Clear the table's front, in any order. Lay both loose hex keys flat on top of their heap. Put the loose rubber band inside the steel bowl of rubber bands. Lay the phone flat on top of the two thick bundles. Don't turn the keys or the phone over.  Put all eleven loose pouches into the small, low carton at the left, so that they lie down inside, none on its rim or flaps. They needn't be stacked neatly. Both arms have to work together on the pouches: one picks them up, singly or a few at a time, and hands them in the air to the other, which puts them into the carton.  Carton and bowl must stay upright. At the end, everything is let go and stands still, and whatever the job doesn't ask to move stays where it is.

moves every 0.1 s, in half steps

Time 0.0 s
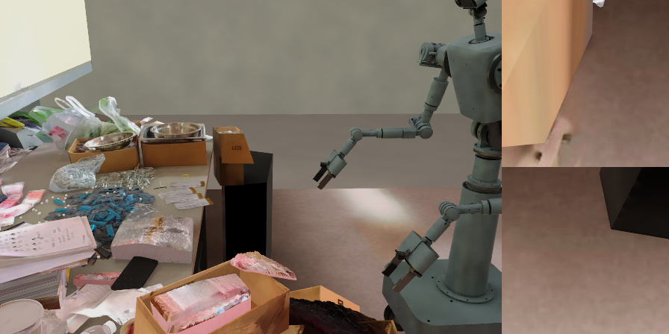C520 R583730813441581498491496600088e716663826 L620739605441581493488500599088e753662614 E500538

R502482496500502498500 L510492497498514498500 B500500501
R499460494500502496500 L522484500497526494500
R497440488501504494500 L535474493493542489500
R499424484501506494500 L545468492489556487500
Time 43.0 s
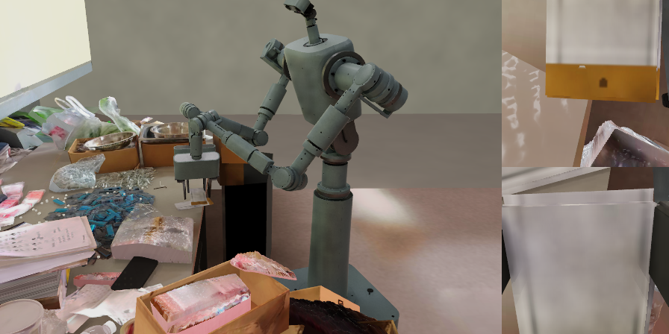C520 R445686686501600499598500518057e506646734 L449678655494594534598500519081e524634587 E494555

Re486506517
hold
hold
hold
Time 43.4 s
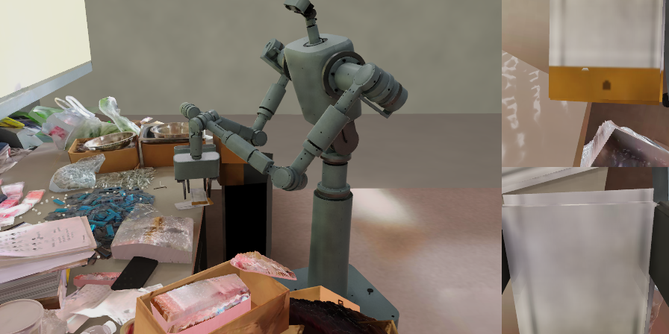C520 R445686686501600499598500518057e505646735 L449678655494594534598500519081e524634587 E494555

hold
hold
hold
hold
L506522508500502500500
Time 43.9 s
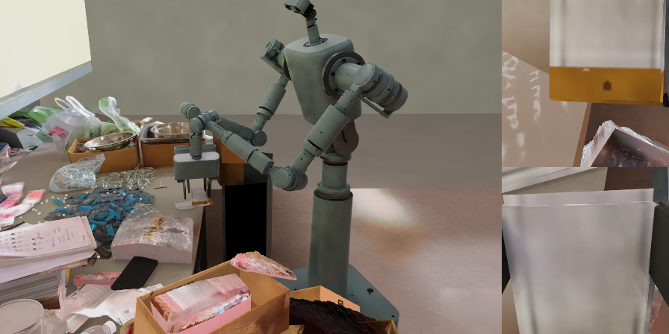C520 R445686686501600499598499518057e505647736 L449679655494594533598500519081e525634587 E494555

L513544515501504502500
L510550517
L505548515
L502526509499500498463
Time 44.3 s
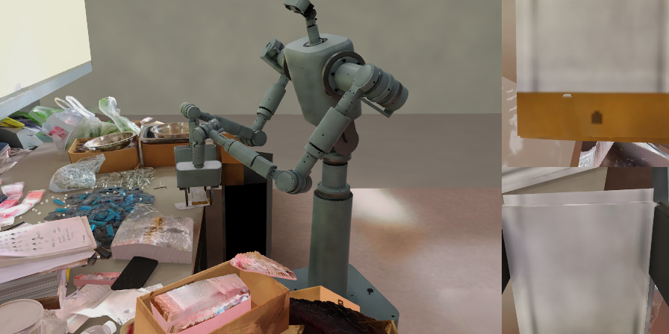C520 R445686686501600499598499518057e505647736 L450687658493594534598501517081e527637588 E494555

L501506504499500498463
L500500502500500500479
L500500500502500500488
L500500500500500500488
L500500500500500500488
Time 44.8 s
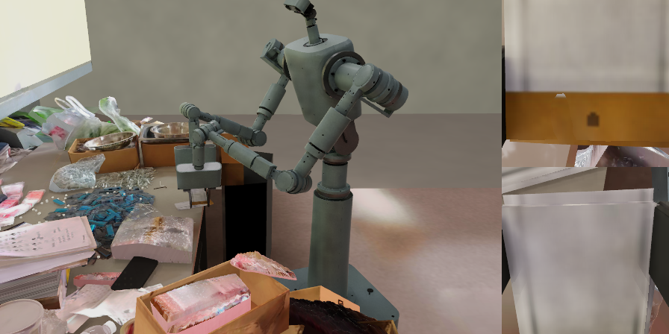C520 R445686686501600499598499518057e505647736 L450689658494594533598500517057e527637589 E494555

R500500500498500500518
R500500500498500500518
R500480502500500500508
R498456501e462494512
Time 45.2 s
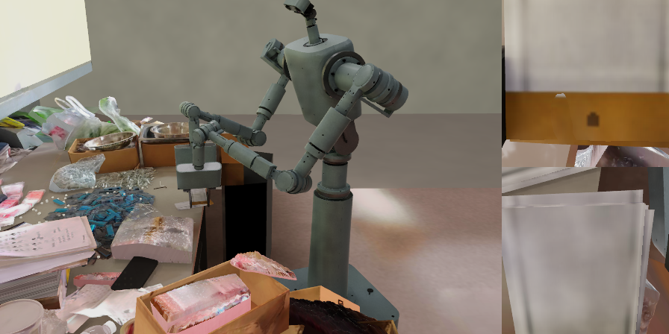C520 R446684687502600499598498518074e504646736 L450689658494594533598500517057e528637588 E494555

R493468503500482500500e453498526 L512500476
R488490509500466502500 L526500451
R489504510500458502500 L553502424
R489510510500452500500 L571504406
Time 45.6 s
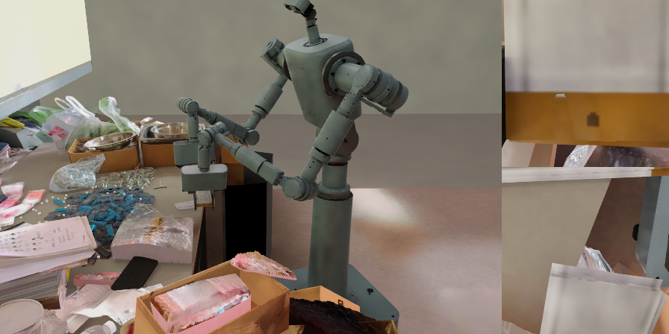C520 R444682688501600499590499543074e497647742 L457688648493594534599501517057e534641579 E494555

R489514510500450500500 L582506396
R489514512500450500500 L586506395
R489516512500448500500 L590512396498502500490
R489516512500448500500 L590516396
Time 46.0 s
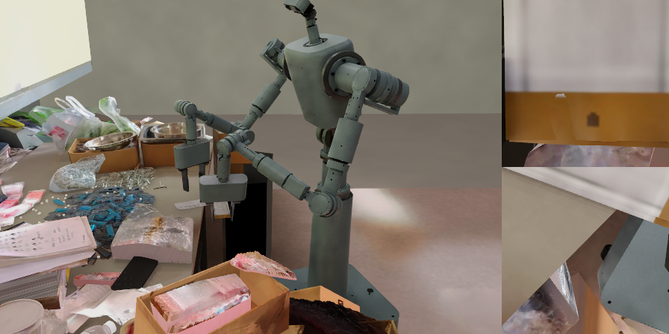C520 R442684690501600499570500571074e492647747 L473689629494594534599501516057e550645564 E494555

R489514512500450500500 L592520398497508495490
R489514512500450500500 L594526399496516493490
R489514512500450502500 L591528400496516493490
R489514512500450500500 L593532403494516492490
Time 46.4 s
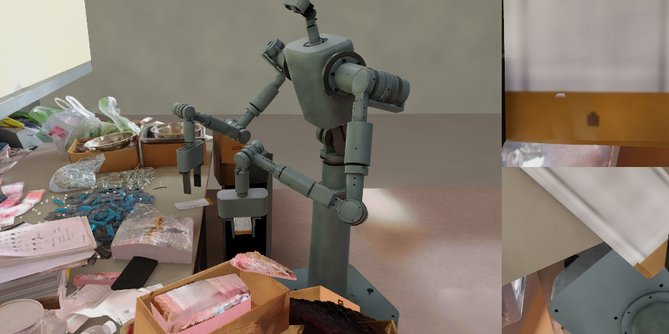C520 R439688692501600499533500594074e487648754 L495695606502595531600497505057e570642547 E494555

R489514512500450500500 L595532403494516492490
R487514511500450500500 L595532403496516491490
R489516512500450500500e496504516 L595532401496516491490
R489516512500450500500e501504513 L593532403494516492490
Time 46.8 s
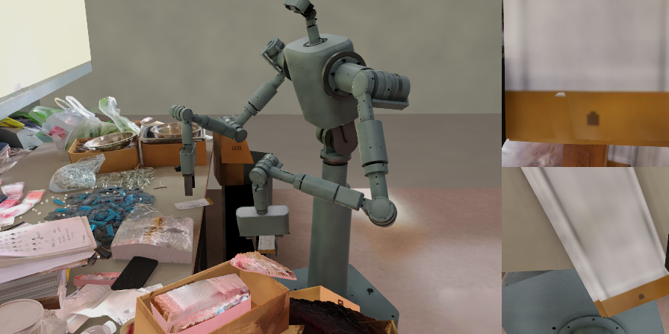C520 R437690694500600500495500600074e484648758 L514701585511596527599491492057e586635535 E494555

R491514510498452500500 L589540402494518492490
R491514510498452500500 L583548400494518492490
R494510509500462500500 L562568402497508495490
R494508507500474500500 L545584404
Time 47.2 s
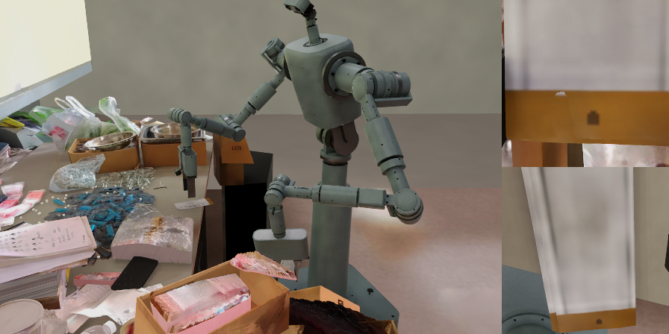C520 R435693696501600499464501593074e482648762 L528713565516596523598488482057e599628528 E494555

R497504503500488500500e512506493 L534596416
Re518506486 L524602425
R503500497 L519602453
L520598478
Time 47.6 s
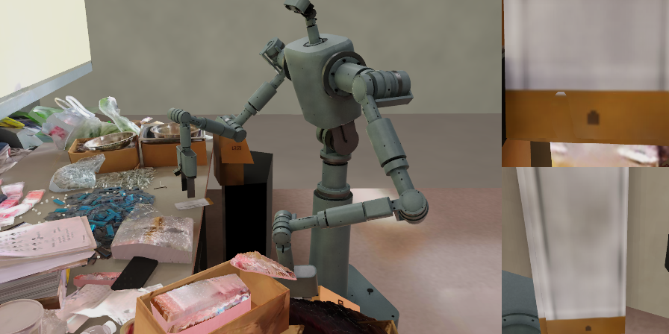C520 R434693696500600499462501592074e483648760 L533734551516596523598487483057e602629529 E494555

L516578493
L511558498
Re515506489 L504544499
Re518506486 L501538502
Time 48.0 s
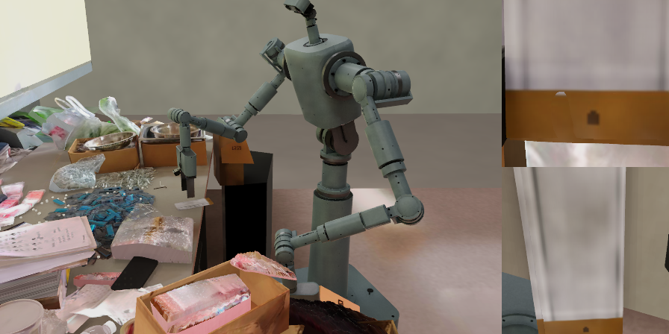C520 R434694696500600499461501592074e484648760 L535746550517596523598487483057e601634533 E494555

R503500497 L501522502500500498515
L500506502500500500515
L498500500500500500507
hold
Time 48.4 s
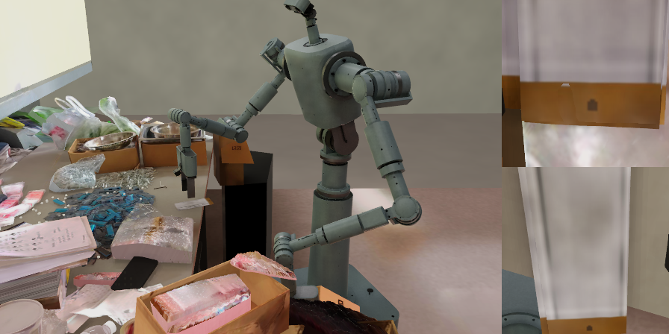C520 R435694696501600499462501592074e485649759 L535748550517596523598487483071e600635534 E494555

hold
hold
hold
hold
R500526500500498500500 L497474503
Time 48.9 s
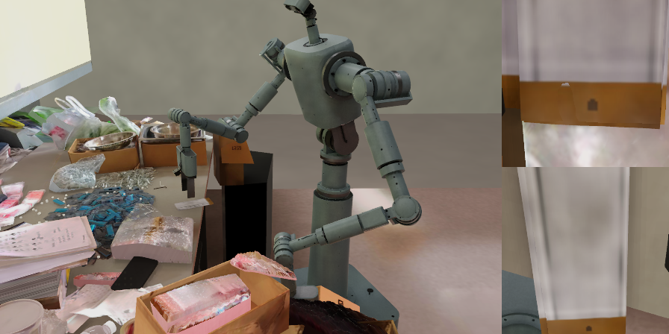C520 R434694696500600499461501592074e486649759 L535747551517596523598486483071e601634533 E494555

R500552500500496502500 L495450505
R504554501 L490426508
R504548501 L488408505
R501534502 L489400514
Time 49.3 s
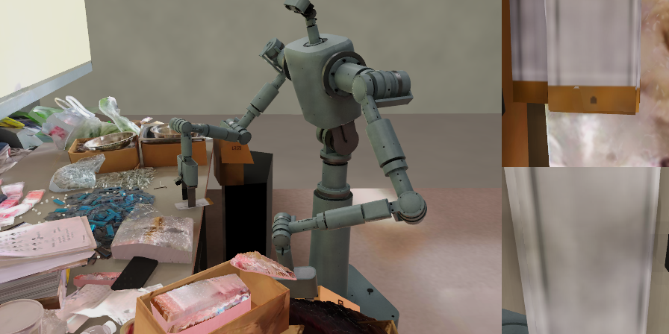C520 R435704695500600498460501592074e489651760 L533731554517596524598486483071e602630529 E494555

R501524502e516506492 L491398520
R500512500500498500471e513504487 L475406544
R503504497500498498471 L458416566
R500500500500500500487 L436434581
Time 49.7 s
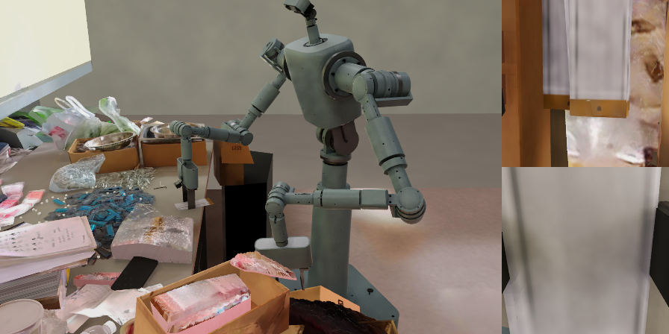C520 R435706695500600499459501591057e491652759 L527712563518596523598486484071e598627528 E494555

R500500500500500500489 L423450591
R500500500500500500489 L420456596
R498500500500500500489 L420456596
R502474499 L419456598501496504510
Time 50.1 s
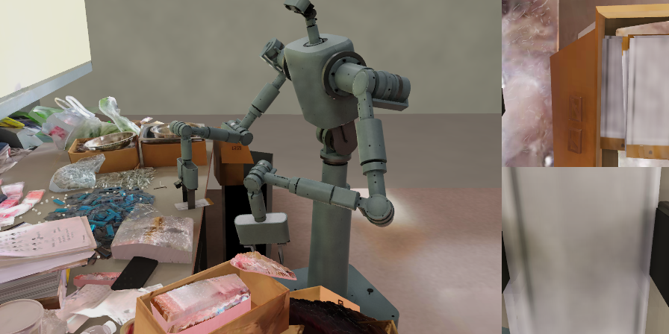C520 R435706695500600499459501591057e491652759 L514704581518596523598486484071e582634534 E494555

R505446495 L417456597502490507510
R506452485500532502490e513494462 L419456598504484509500
R507468479500562502490e530496450 L422458596506480510500
R517478471498572500490 L424458597506480510500
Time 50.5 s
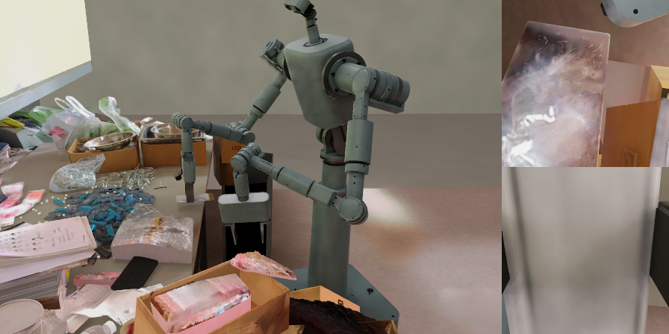C520 R436698693500600500488500599057e494650751 L495694603508596528600492497081e565641546 E494555

R518480469498574500490 L424458597506480510500
R520480468498572500490 L423458599506480508500
R520480468499572498490 L424458597506480508500
R520480468500572498490 L420462596504480509500
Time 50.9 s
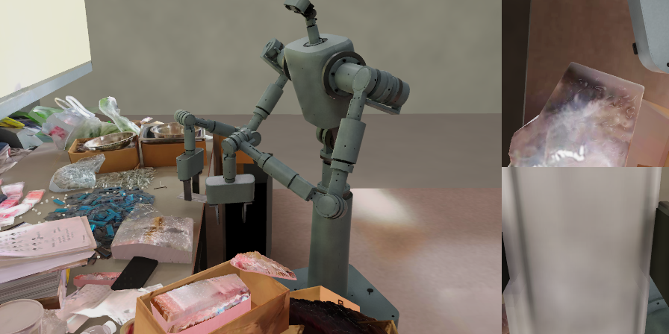C520 R440693687500600500544500590057e500648741 L479686623498595531599498513081e552643560 E494555

R518480467500572500490e517488465 L420466596504482509500
R518480467498574500490e513488472 L417470597503492505500
R517480471500572500490 L416474595
R518480469500570500490 L417476591
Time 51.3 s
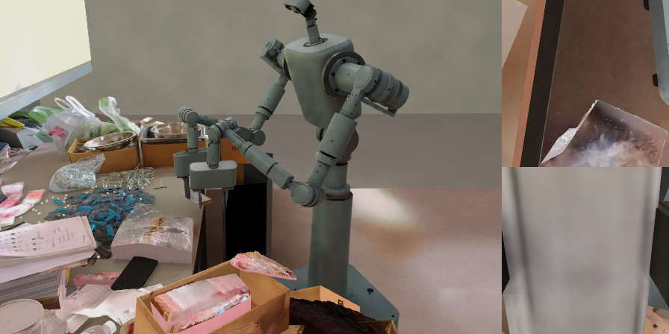C520 R444689681500600500585500553057e504645734 L462681642493594533598500518081e537640575 E494555

R520482470498570500490 L420480586
R516486475498554500490e500494492 L437486565
R513490480500536500490e484500506 L456488547
R499496496502518500490 L478494522
